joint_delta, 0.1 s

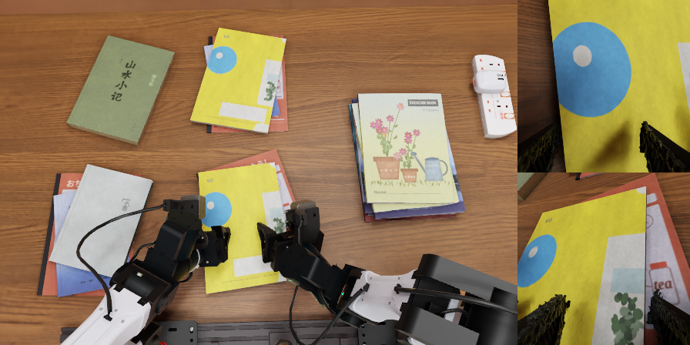R joints 63 93 13 39 26 46, 211 -5 35, 71 43 -55, 26 -89 -37, 58. L joints -30 56 11 -8 4 -34, 199 122 33, 48 -37 -79, -5 -92 39, 58. Camera 32 35 897, 32 -1 -95, -3 -100 0

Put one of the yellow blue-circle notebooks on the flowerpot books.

R509475522484453505499 L492476523485554490499
